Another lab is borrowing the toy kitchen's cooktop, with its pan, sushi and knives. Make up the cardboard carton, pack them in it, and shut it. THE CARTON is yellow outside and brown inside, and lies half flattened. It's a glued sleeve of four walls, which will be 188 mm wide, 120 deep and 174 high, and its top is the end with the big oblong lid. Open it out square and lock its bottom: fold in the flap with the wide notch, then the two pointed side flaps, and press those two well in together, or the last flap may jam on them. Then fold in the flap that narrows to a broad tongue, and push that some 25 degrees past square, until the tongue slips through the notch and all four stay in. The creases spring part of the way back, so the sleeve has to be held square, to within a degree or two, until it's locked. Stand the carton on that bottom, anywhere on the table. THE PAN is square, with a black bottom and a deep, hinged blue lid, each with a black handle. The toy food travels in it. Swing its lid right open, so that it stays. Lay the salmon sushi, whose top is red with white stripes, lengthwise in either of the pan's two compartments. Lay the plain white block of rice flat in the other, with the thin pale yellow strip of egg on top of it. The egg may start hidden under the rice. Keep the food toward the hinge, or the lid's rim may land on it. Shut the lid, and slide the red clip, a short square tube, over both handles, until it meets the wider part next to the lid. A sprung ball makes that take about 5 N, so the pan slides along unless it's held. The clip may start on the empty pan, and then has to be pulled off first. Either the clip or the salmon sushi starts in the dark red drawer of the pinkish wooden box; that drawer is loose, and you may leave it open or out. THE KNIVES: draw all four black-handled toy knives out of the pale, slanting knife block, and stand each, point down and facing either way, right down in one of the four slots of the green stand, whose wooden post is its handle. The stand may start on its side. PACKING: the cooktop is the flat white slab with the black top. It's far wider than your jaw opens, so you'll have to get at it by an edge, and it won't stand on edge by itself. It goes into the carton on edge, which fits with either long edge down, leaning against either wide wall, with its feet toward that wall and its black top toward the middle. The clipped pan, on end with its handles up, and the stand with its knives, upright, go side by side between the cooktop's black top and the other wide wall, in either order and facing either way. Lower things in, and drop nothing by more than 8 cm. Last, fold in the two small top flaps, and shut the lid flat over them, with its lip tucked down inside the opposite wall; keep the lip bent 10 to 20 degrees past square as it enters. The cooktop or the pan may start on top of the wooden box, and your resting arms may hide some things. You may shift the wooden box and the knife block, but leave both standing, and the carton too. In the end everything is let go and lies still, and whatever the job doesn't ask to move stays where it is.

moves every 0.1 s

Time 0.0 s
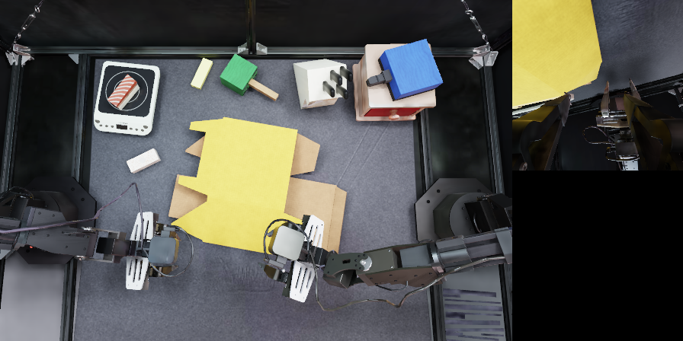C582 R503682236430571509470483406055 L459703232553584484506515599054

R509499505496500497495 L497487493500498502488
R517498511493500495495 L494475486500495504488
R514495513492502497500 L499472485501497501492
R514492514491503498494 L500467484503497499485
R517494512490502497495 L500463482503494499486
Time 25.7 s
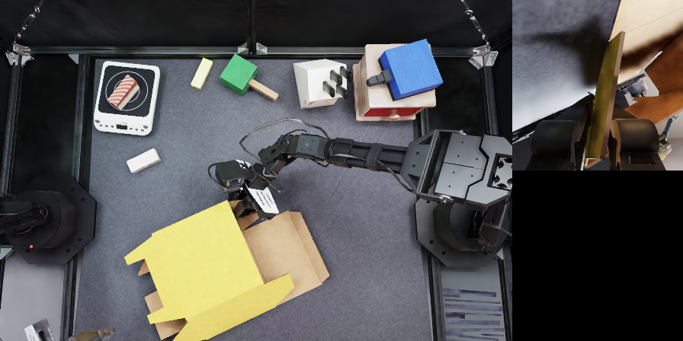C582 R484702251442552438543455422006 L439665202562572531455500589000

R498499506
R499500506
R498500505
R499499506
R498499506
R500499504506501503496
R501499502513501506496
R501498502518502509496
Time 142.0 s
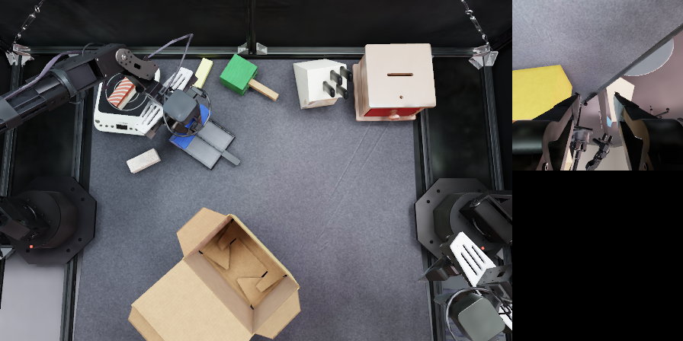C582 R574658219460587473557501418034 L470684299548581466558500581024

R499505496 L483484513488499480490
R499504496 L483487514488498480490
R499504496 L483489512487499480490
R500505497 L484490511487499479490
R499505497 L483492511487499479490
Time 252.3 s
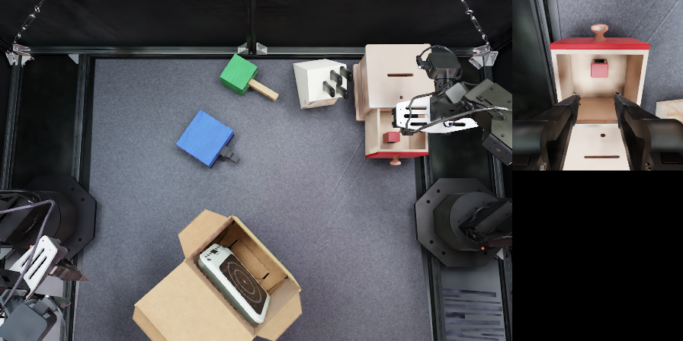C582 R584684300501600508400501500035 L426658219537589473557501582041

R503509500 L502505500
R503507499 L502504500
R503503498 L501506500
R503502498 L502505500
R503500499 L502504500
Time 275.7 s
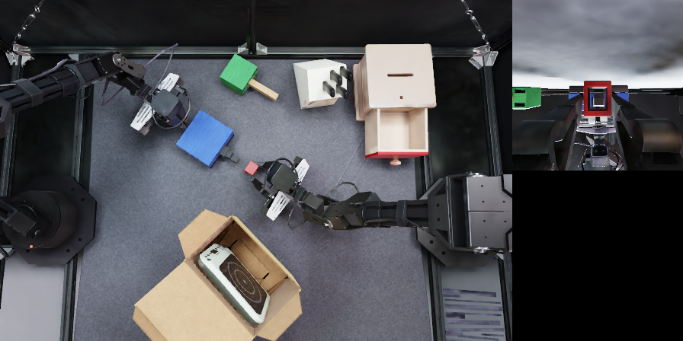C582 R498709282427547550444501417027 L462708306553577464556501583000

R498487503501500503490 L500499498
R498487503501501503490 L499500497
R495485502501501503490
R493482502
R490482504500501503490
R489485505501500503490
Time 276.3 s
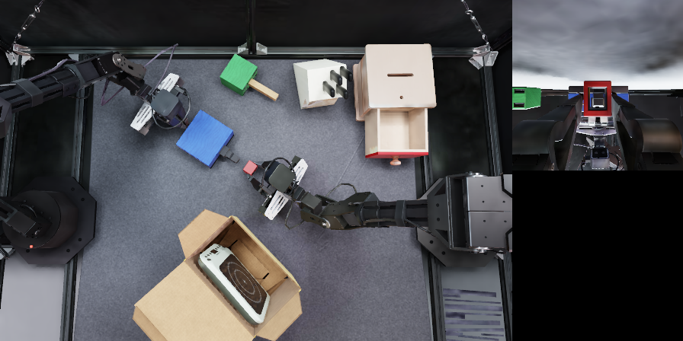C582 R496709283428548550443502418027 L462708306553577464556501583000

R489485507501500504490
R489486509501501504490
R492487507501501503490
R494488505501500503490
R496487504501500504490
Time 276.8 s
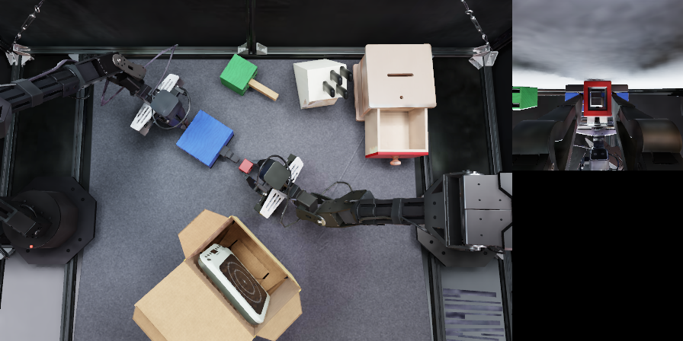C582 R494709284428548550444501417027 L462708306553577463556501583000

R496486504502500504490
R497487504501501503490
R497487504501501503490
R497486503501501504490
R497486503501501503490
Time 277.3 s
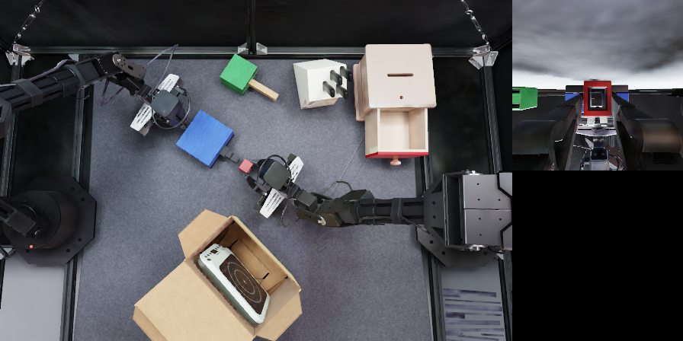C582 R494709284428548550444501417027 L462708306553577463556501583000

R497485504502501504490
R496486504501501504490
R497486503501500503490
R496486503501500504490
R496486503501500504490
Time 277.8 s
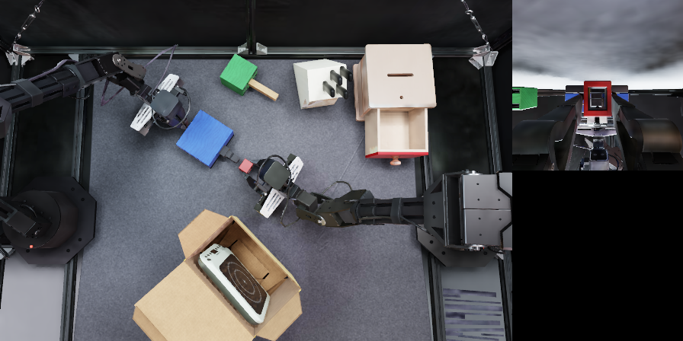C582 R494709284428548550444501417027 L462708306553577463556501583000

R497485504501501504490
R497486504501501503490
R497486504501501503490
R497486504501501504490
R497486503501501504490
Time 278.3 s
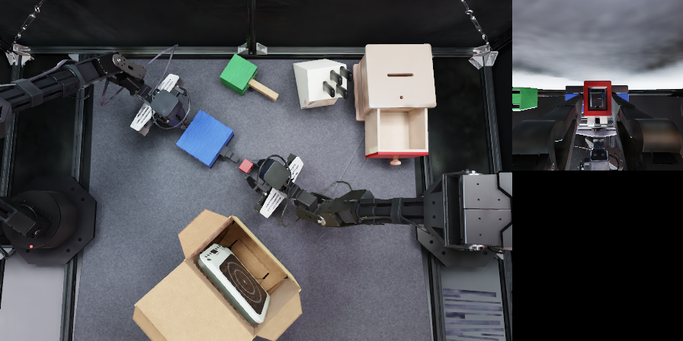C582 R494709284428548550444501417027 L462708306553577463556501583000

R497486504501501503490
R497486504501501504490
R496485503501500504490
R497487503501500503490
R497486504501501504490
R497486504501501504490
R496486503501501504490
R497486503501501504490
R497486504501501504490
R495484506501500504490
R494485508501500504490
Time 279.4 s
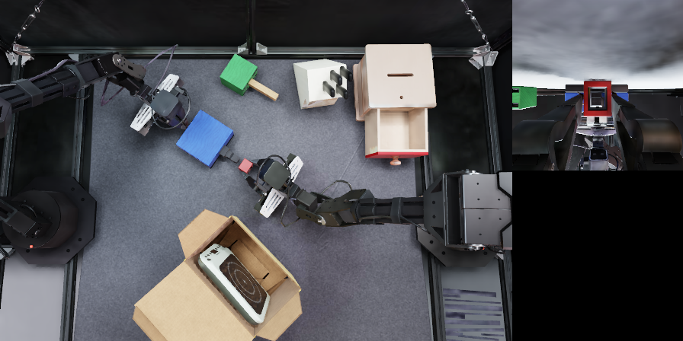C582 R494709284427548550444502417027 L462708306553577463556502583000

R491483511501500504490
R489484511501501504490
R488484509501500504490
R488485509501500504490
R486486511501501503490 L504500497
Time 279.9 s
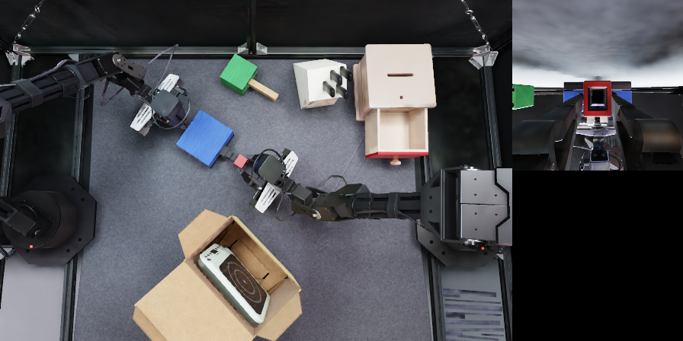C582 R491708287427547549445501417027 L462709306553577463556501583000

R483485513502501504490 L507500495
R484485514501501504490 L507499495
R485485513501501503490 L505499496
R488486513501501503490 L504499495
R490485509502501504490 L504499496
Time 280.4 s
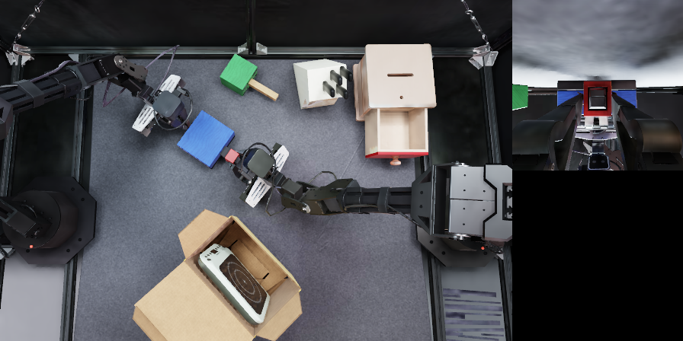C582 R486708290427547549445501417027 L463709305553577464555501583000

R491485509502501504490 L504499495
R489484510502501504490 L504499496
R488483511502501504490 L504498496
R488484513502501503490 L505498494
R491485513501501503490 L507498492
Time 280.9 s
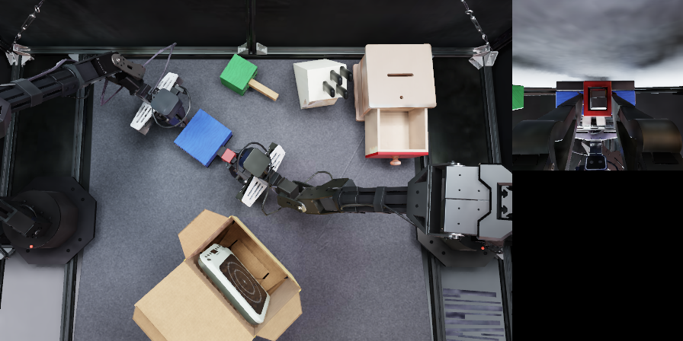C582 R484708290427547549445501417027 L461709307553578465554501584000

R493484513502501504490 L509498491
R493483511502501504490 L509498490
R494483512502501504490 L510497489
R494483512502502504490 L510497490
R494483511502501504490 L510498489499502499500
R495483512502501504490 L510497489
R495483511502501504490 L510498489
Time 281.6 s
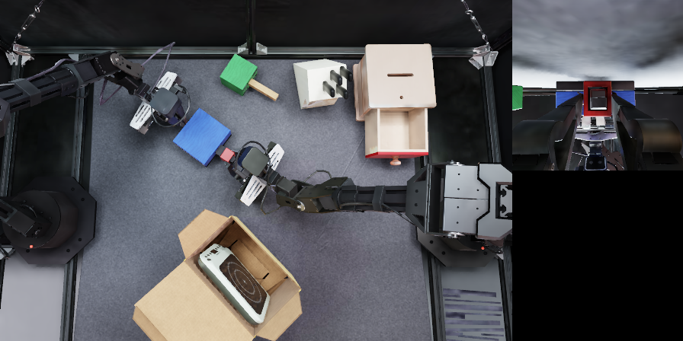C582 R483708290427548549445501416027 L461709307553578466553501585000

R495484512502501504490 L510498489499503498500
R495482512502502504490 L511498489499503498500
R494482510502502504490 L511498490499503499500
R496483511502502504490 L510498488498503499500
R495484511502501504490 L511498489499503498500
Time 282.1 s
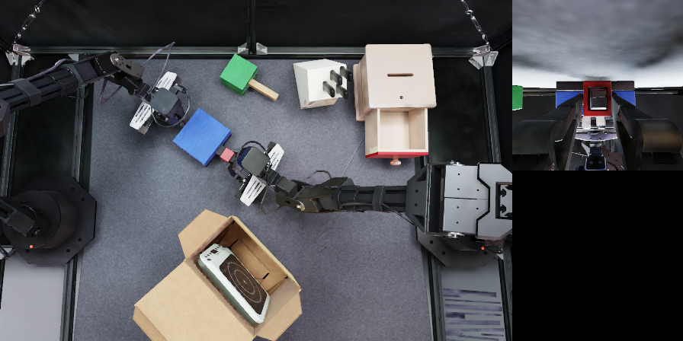C582 R483708290427548549445501416027 L461709307553578466553501585000

R495483511502501504490 L511498489499503498500
R495483510502501504490 L504485492498503499500
R495483511502501504490 L498473497
R495483511502502504490 L495462495500497502500
R496482513502502504490 L493457495503492505500
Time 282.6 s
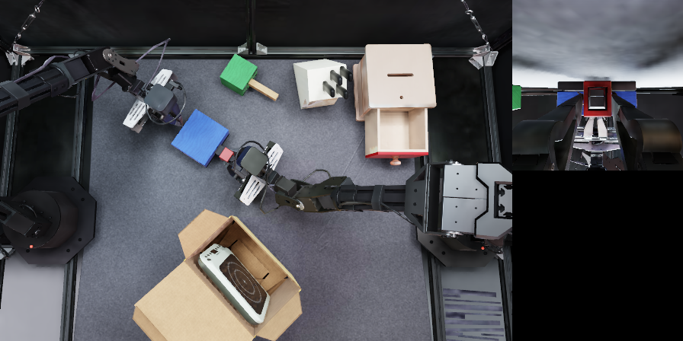C582 R482708291426547548445501416027 L459701306552578466551504586000

R497478506500504502490 L492461486505489508500
R499475502497507499490 L489468476504489509500
R498469497496508499490 L490473473504489508500
R496467497494506499490 L490475473504489507500
R493464500494503499490 L489477471503490506500
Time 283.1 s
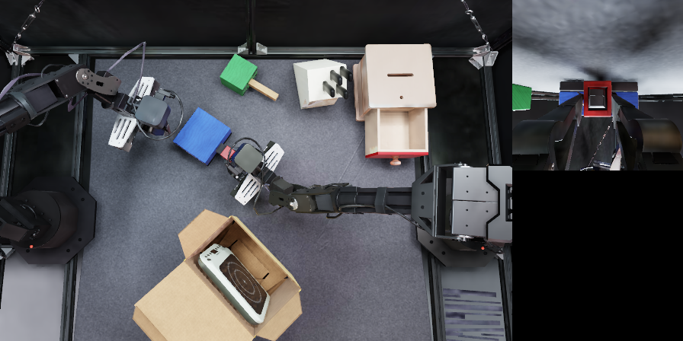C582 R484707291435556551440503420027 L456687296547586479534505594000

R492463502493502498490 L489477471503490505500
R492467503496501501490 L493485481503494504500
R493467505496502502490 L492486481503494503500
R493467505496502501490 L490486477502492504500
R493466505496501500490 L488481472502491504500
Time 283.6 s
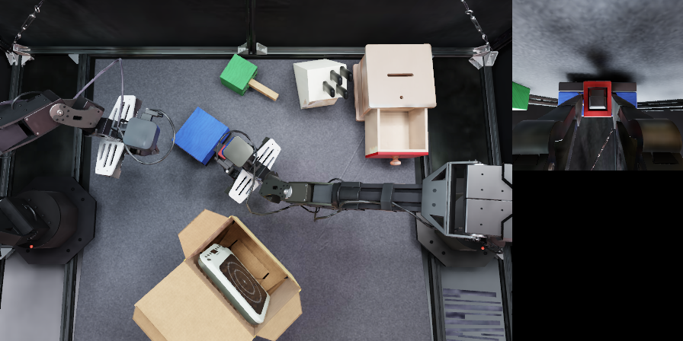C582 R483703291441566547440503420027 L452678284545589487520504598000

R494469504497502502490 L493487480502494503500
R493469503496502502490 L491489481502494503500
R493467504496502501490 L489486478502492502500
R494468505496501500490 L486482472503491503500
R494468504497502502490 L491489481502495502500
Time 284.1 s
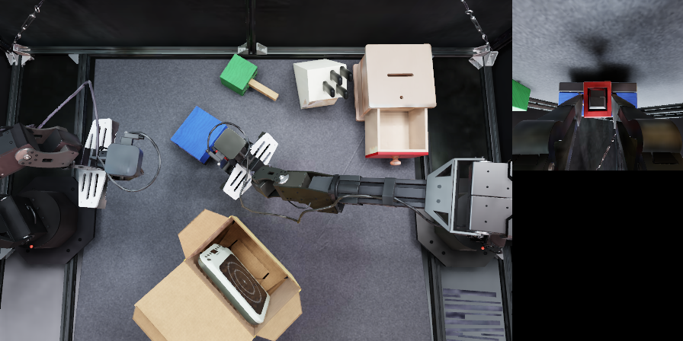C582 R482701291446572543440502420027 L447670272544590494509502600000

R493467505496502501490 L491489482502495501500
R494466505495502499490 L487487480501492502500
R493463506494501498490 L485483473502492501500
R493467504495502500490 L490489482502495501500
R493467505494502499490 L490491484502495501500
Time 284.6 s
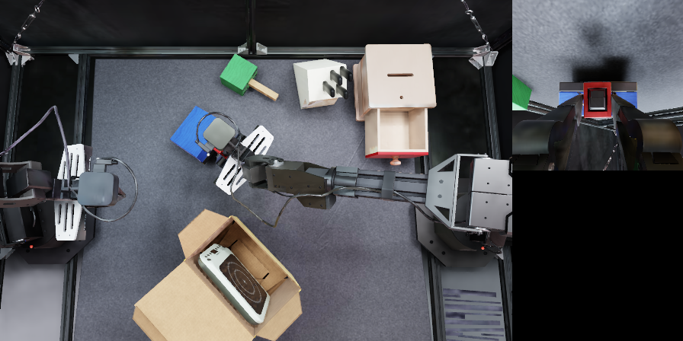C582 R481697292453580537440502420027 L441663262544590500498502600000

R491466506492501496490 L487487483501492501500
R491467506491501494490 L486483477501493500500
R491464508489502491490 L492489486502497500500
R491462508488501488490 L501492497503499500500
R500458500487501487490 L505496505
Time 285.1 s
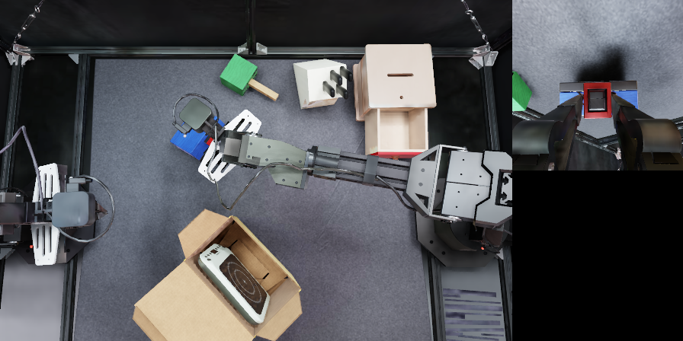C582 R479690294470593524440501420027 L435660254544590502492502600000

R510456494486501487490 L507496505
R517452486486501487490 L507496505
R521451483486500487490 L508497504
R519452484490507493490 L507496504
R516453486493515499490 L506498504
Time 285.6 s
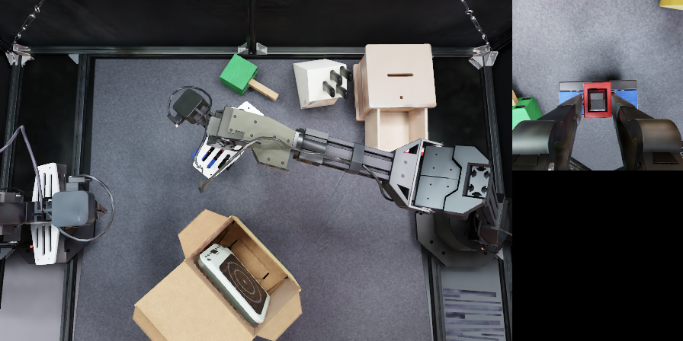C582 R487681287494600504436500423027 L435660255544590503491502600000

R511454485495520503490 L507497504
R509447484496522506490 L507497504
R507438483498522508490 L508497504
R506439480498521508490 L507497505
R507440478498521508490 L507497504
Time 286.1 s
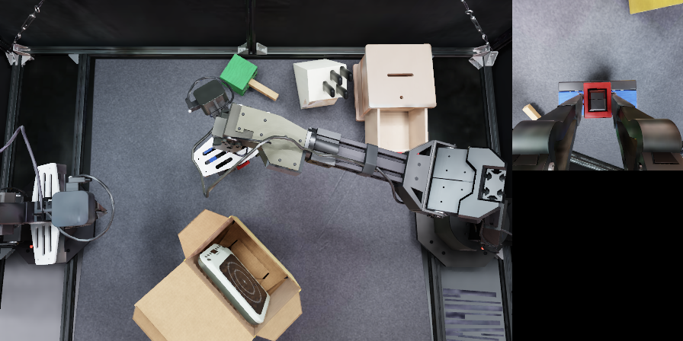C582 R492671281497600499413497451027 L435660255544590503491502600000

R507440477498521508490 L507497503
R508439478498521509490 L507497504
R509440478498521509490 L507496504
R509440477499521509490 L507498504
R511441477499521508490 L507498504
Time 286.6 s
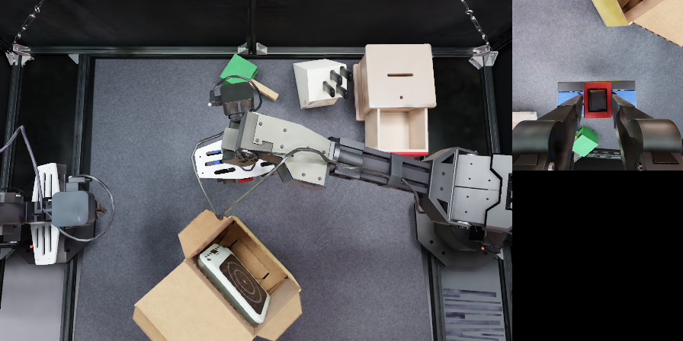C582 R495658273493600497402493484027 L435660255544590503491502600000

R512443475498520508490 L507497504
R513443474498520508490 L507497504
R514444471498521508490 L507497504
R515445468498521508490 L507497504
R514448464498520508490 L507497504
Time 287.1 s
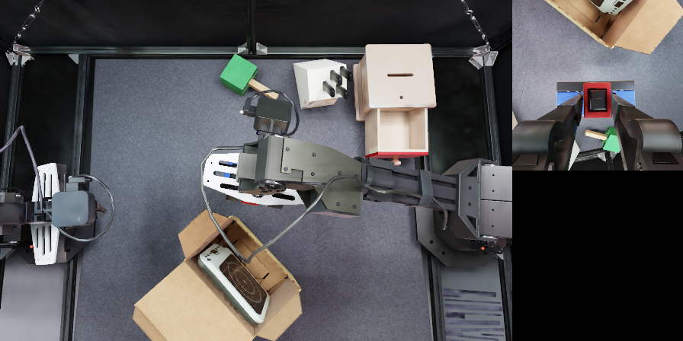C582 R499645261489599495402490519027 L435660255544590503491502600000

R514451463498519508490 L507497504
R512460470498513507490 L507497504
R511462469497511507490 L507497504
R510463467494513507490 L507497504
R510464466494512507490 L507497504
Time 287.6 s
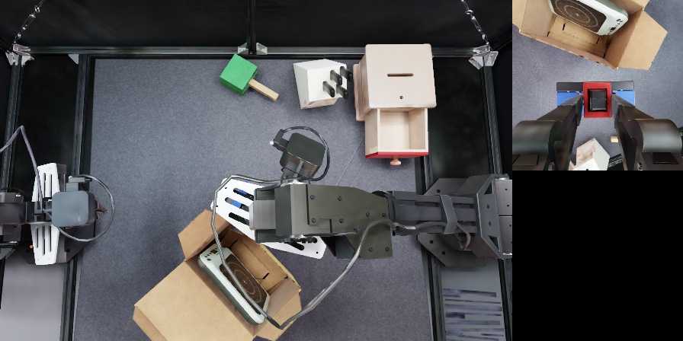C582 R501638248486599493410490542027 L435660255544590503491502600000

R508467462493511507490 L507498504
R506468461492512507490 L507497503
R504470461492510508490 L507497504
R502472464492509508490 L507497504
R501474469492509507490 L507498504
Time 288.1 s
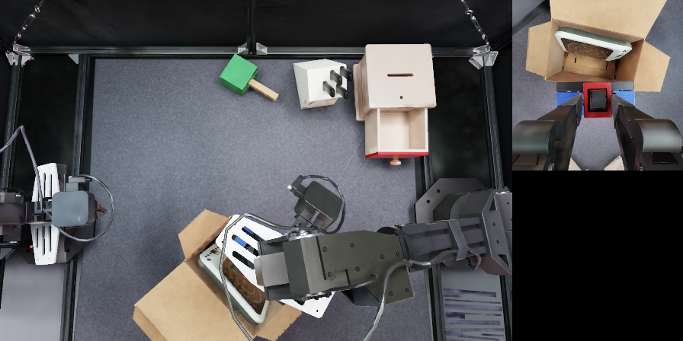C582 R500634232481597485419493559027 L435660255544590503491502600000

R502473475493508507490 L507497504
R503478479494506506490 L507497504
R503480482495505506490 L507497503
R503483486495504505490 L507498504
R504486490496505504490 L507497504
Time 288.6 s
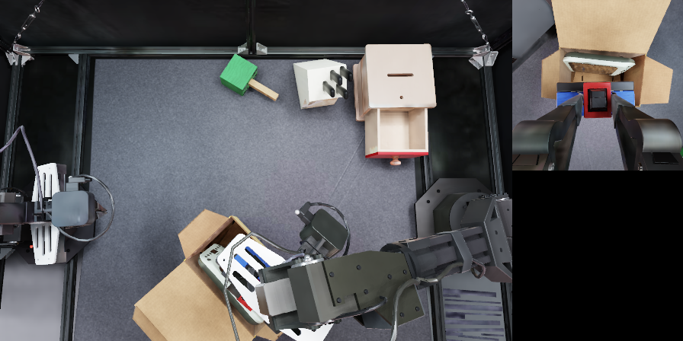C582 R499633225477595481426496567027 L435660255544590503491502600000

R506488491495504504490 L508497504
R506488491496504504490 L507498504
R507485491496504504490 L507497504
R508485491496504504490 L507497504
R508483493497502504490 L507497504
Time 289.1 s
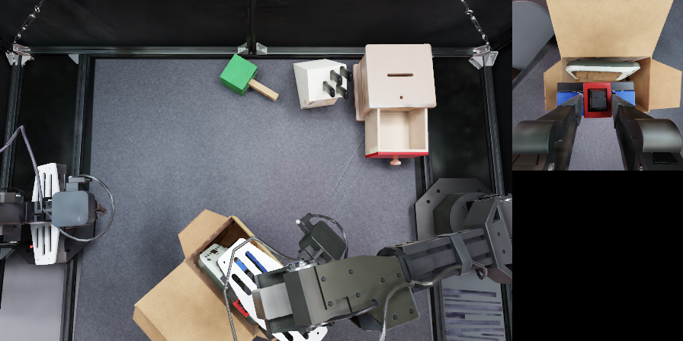C582 R497636222475594478431499572027 L435660255544590503491502600000

R509480497498501504490 L508497504
R509479498498500504490 L507497504
R509480497498499504490 L507498504
R509480498499500504490 L508497504
R509480499499500504490 L508496504
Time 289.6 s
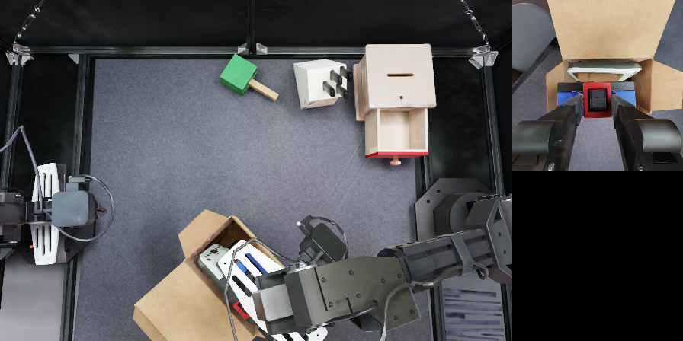C582 R498636221476594477431500573027 L435660255544590503491502600000

R509480499499500504490 L507497504
R509480499499500504490 L507498504
R508480499499500504490 L507497505
R508481499499500504490 L508497504
R509481499499500504490 L507497504
R509480499499500504490 L507498503
R509480498499499504490 L507497503
R509479499499500504490 L507498504
R509481499499499504490 L507497505
R508480499499499504490 L507497504
R509479500499500504490 L507498503
R508481500499500504490 L507497504
R508480499499500505490 L507497504
R508481499499500504490 L507497504
R508480500499500504490 L507497504
R508480500499500504490 L507497504
R508480499499500504490 L507498504
R508481499499500504490 L507497504
R508479500499500505490 L507497504
R510488497499499505490 L508496504
R511498494498499505490 L507497504
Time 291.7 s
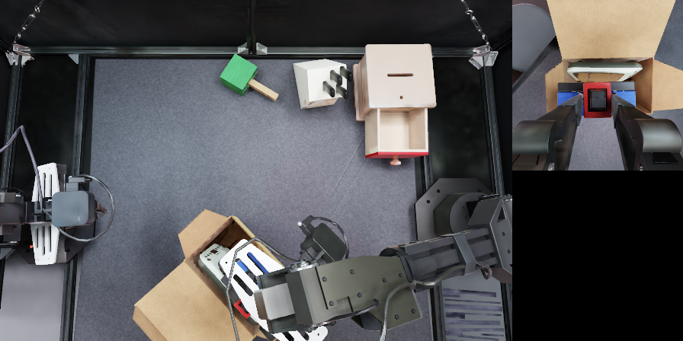C582 R498637221475594477432499573027 L435660255544590503491502600000

R510510494499498505490 L508497504
R508517494499498504490 L507497504
R507522496499499504490 L507497504
R506523498499499504490 L508497504
R507522497499499504490 L507498504
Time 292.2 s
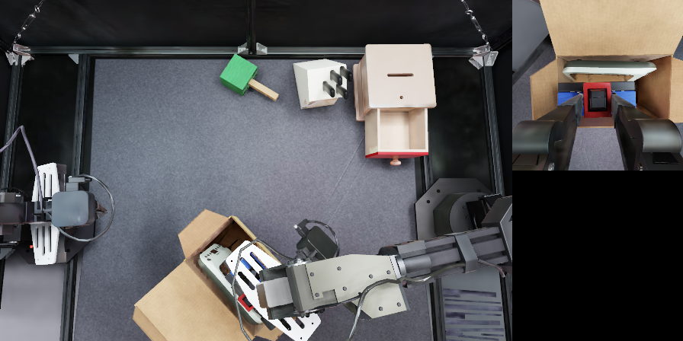C582 R498653220475594477431500572027 L435660255544590503491502600000

R507521498499499504490 L507497504
R507507498499499504490 L507497504
R508503498499499505490 L507497503
R509501498499499505490 L507498504
R509502498499499505490 L508496504
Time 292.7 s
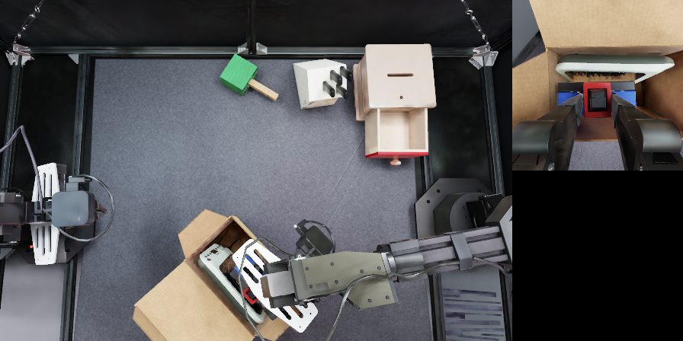C582 R500665220475594477431499573027 L435660255544590503491502600000

R508494497499499504490 L507497504
R507493498499499504490 L507497504
R507492497499499504490 L507497504
R506492498499499504490 L507497504
R506492498499499504490 L507498504
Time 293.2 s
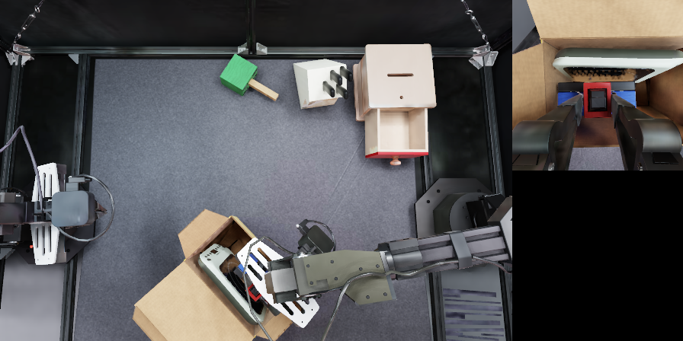C582 R501670220475594477431499573027 L435660255544590503491502600000

R506491497499499504490 L507497504
R506490497499499504490 L507497504
R505492497499499504490 L507497504
R505489497499499504490 L507498504
R504486497499499504490 L507497504
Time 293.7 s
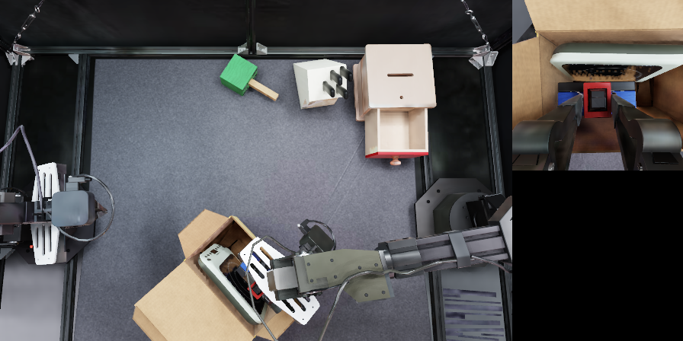C582 R502674220475594477431499573027 L435659255544590503491501600000

R503483496499499504490 L506498503
R504483496499498504490 L504499502
R504483497499499504490 L503499502
R503482497499499504490 L503499502
R503482497499499504490 L503498502
R503482497499499504490 L503499501
R503482497499499504490 L503499502
R503483498499499503490 L503499502
R503482498499499504490 L503499502
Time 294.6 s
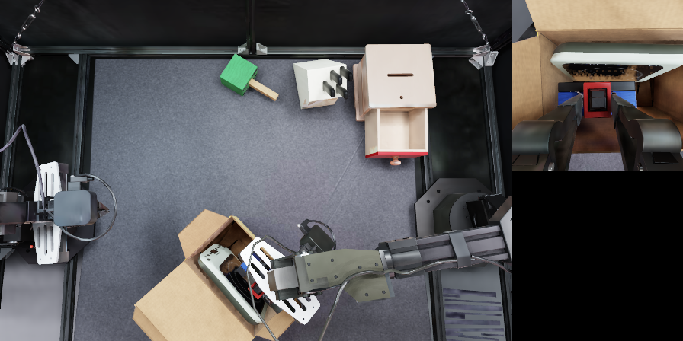C582 R502674220475594477431499572027 L436659255544590503491501600000

R504483497499499504490 L502499502
R503482497499499504490 L503499501
R503481497499499504490 L502499502
R502482498499499504490 L502499502
R503482496499499504490 L503498501
R503482497499499504490 L503499502
R502482497499499504490 L503499502
R503481497499499504490 L502499502
R503482497499499504490 L502499502
R503483496499499503490 L503499502
R502483498499499503490 L503499502
R503482496499499504490 L503500502
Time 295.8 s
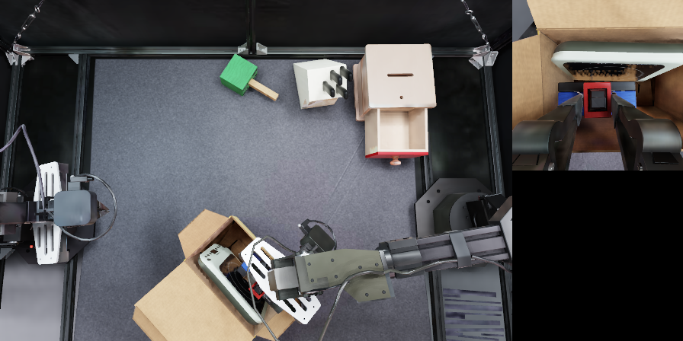C582 R503674220475594477431499572027 L436659255544590503491501600000

R502482497499499504490 L502499502
R501481497499499504490 L502499502
R502483497499499504490 L502500502
R502482497499499504490 L502500501
R501482497499499504490 L502500502
R502484497499499504490 L502500502
R502488497499499504490 L502499502
R502488497499499504490 L502500502
R503491497499499504490 L502499502
R503494499499499503490 L503499502
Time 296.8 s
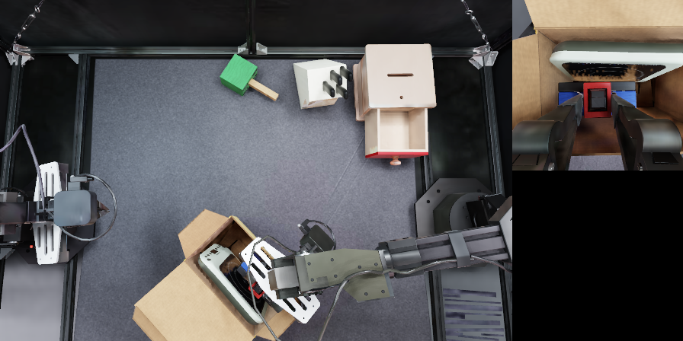C582 R503676220474594477431499572027 L436659255544590503491501600000

R503493499499499503490 L503499501
R503492499499499503490 L503499501
R503494499499500503490 L502500502
R502493499499500503490 L502500502
R502495499499500503490 L502500502
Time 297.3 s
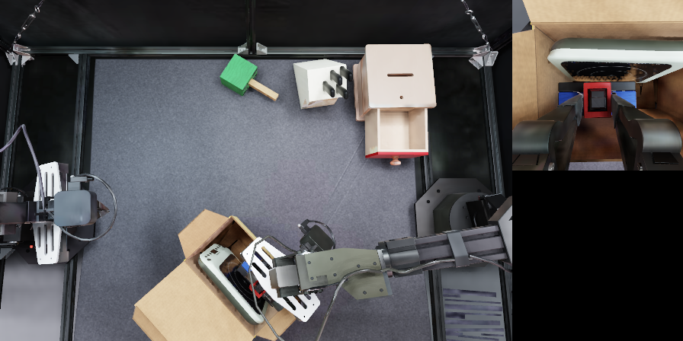C582 R503678220474594477431499572027 L436659255544590503491501600000

R501495499499500503490 L503499502
R501495499 L503498501
R502496499 L503499502
R502499500 L502499502
R500500500500500500490 L502500501
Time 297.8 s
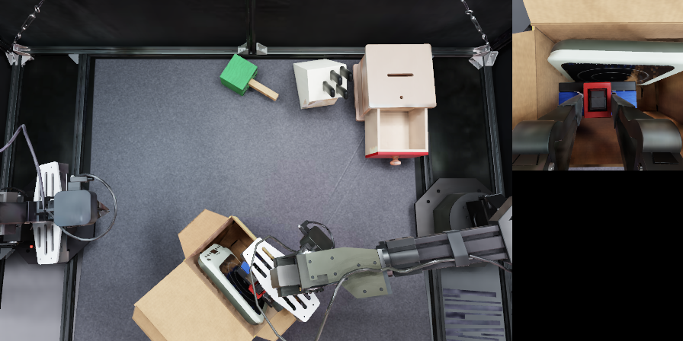C582 R502679219473593475431499572027 L436659255544590503491501600000

L502500502
L502500502
R500497501 L502500502
R500496502 L503499502
R500497502500500502514 L502500502
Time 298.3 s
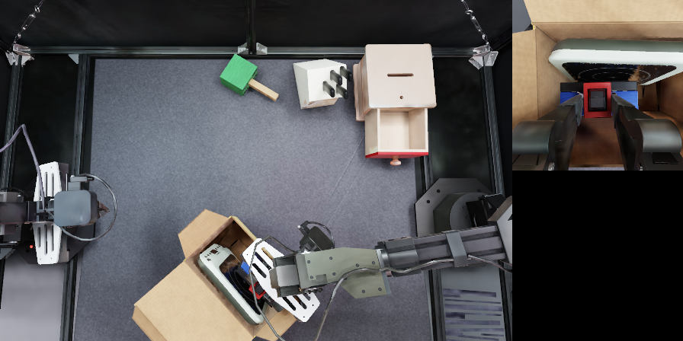C582 R503679219473593475431500572028 L436659255544590503491501600000

R500496501500500502513 L502499502
R500498501500500501511 L503499502
R501499501 L503499501
R502498502 L503498502
R501497501 L502499502
R502497501 L502500502
R502498502 L503500502
R502498501 L503499502
R507486505 L502499502
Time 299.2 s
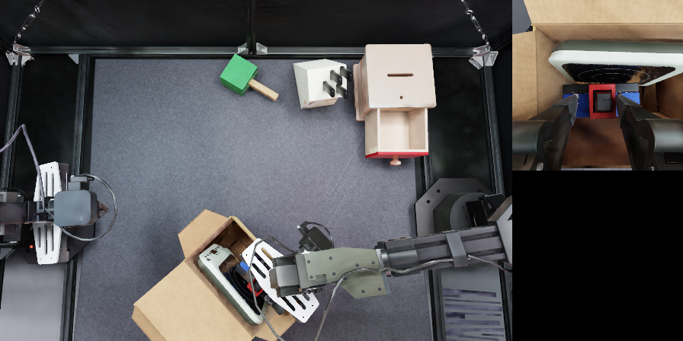C582 R502679219473593475431500572039 L436659255544590503491501600000

R512474509501500499500 L502499502
R513451511 L502500502
R511430511 L502500502
R506438513502493504500 L502499502
R503456516505486504500 L502500501
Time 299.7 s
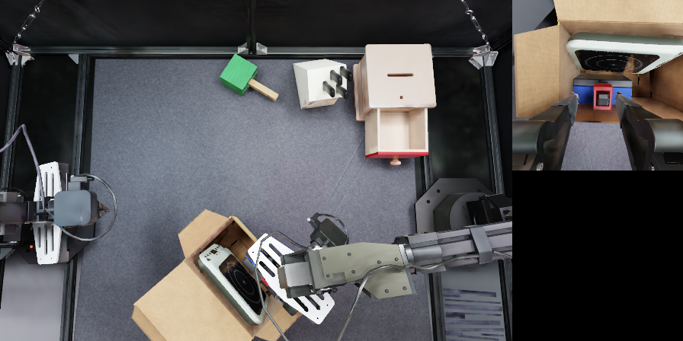C582 R507665222478595476427500568039 L436659255544590503491501600000

R500475525507481505500 L502500502
R499485533507480504500 L502499501
R499492539508480503500 L502499501
R497495543508481503500 L502500502
R498493531505487503500 L502500502
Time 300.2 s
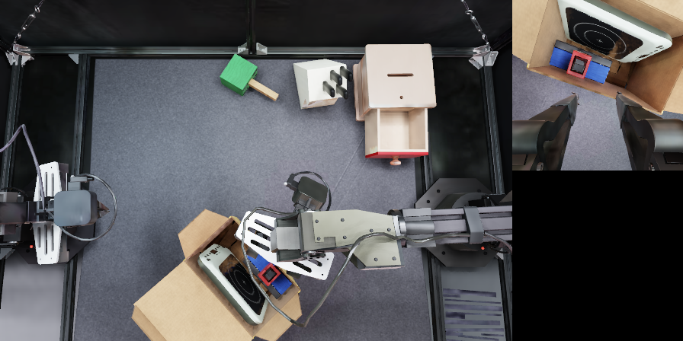C582 R506663237482596480410492542039 L436659255544590503491501600000

R498495531505488503500 L502500502
R499496534506486503500 L502499502
R498495532505488503500 L503499502
R498497536505488503500 L502500502
R499499538506486503500 L502500502
